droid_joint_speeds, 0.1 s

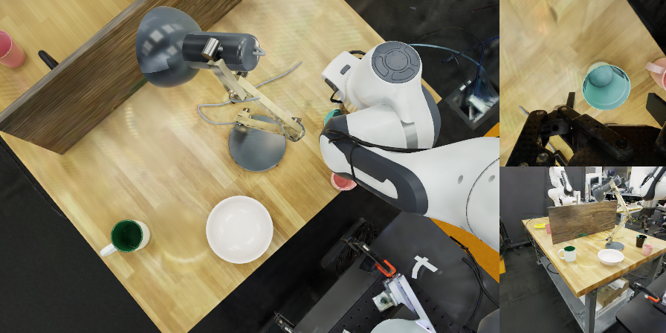R joints -45 17 12 -133 -8 151 -73, 439 -285 129, -1 -2 -100, -70 71 -1, 88. Camera 418 37 1064, 10 -10 -99, -71 -71 0

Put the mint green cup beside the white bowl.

[0.03, -0.01, -0.02, -0.03, 0.00, 0.03, 0.00, 0.00]
